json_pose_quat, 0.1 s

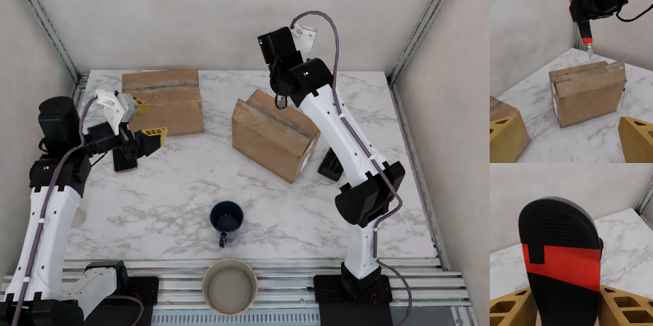R 476 -146 345, 80 -28 -53, -33 -94 0, 39. L 293 177 361, 54 -82 -18, -84 -55 0, 67. Camera -157 6 973, 49 -3 -87, -1 -100 3
{"right": {"position": [0.476, -0.146, 0.345], "rotation": [0.082, 0.862, -0.149, 0.478], "gripper": 0.039}, "left": {"position": [0.293, 0.177, 0.361], "rotation": [0.306, 0.674, -0.364, 0.565], "gripper": 0.067}}

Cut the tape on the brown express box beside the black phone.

{"right": {"position": [0.495, -0.161, 0.344], "rotation": [0.107, 0.861, -0.141, 0.477], "gripper": 0.000}, "left": {"gripper": 0.066}}
